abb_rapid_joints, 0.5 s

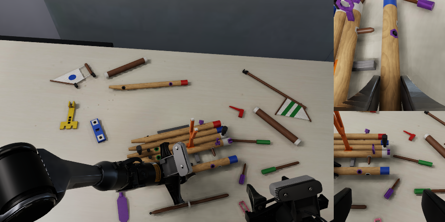R joints 20 31 -8 14 19 -14, 191 -235 162, 80 24 -55, 29 -96 0, 76. L joints -55 109 -46 27 -25 -6, 263 -65 29, 37 -68 -63, -92 -34 -17, 21. Camera -8 -31 734, 55 6 -83, 10 -99 0
T_ROB_R: MoveAbsJ [20.4,30.9,-8.2,13.8,18.9,-13.8], vmax, fine, tool0;
T_ROB_R: g_MoveTo 75.9;
T_ROB_L: MoveAbsJ [-54.5,109.0,-45.5,27.0,-25.3,-5.7], vmax, fine, tool0;
T_ROB_L: g_MoveTo 21.3;

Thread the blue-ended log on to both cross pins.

T_ROB_R: g_MoveTo 75.2;
T_ROB_L: MoveAbsJ [-52.0,109.7,-46.8,32.5,-25.4,-9.0], vmax, fine, tool0;
T_ROB_L: g_MoveTo 0.0;
